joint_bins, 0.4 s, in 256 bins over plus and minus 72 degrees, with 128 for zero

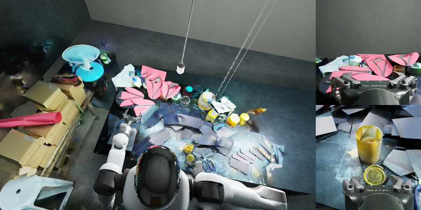R joints -74 15 -36 127 62 3 46, 260 -245 10, 63 10 -77, 16 -99 0, 80. L joints 84 -77 -34 -116 -11 25 5, 548 226 200, 96 -14 -24, -15 -99 -2, 102. Camera -81 1 1346, 52 4 -86, 9 -100 1

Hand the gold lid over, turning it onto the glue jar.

128 128 128 128 128 128 128 127 128 128 128 128 128 128 128 255
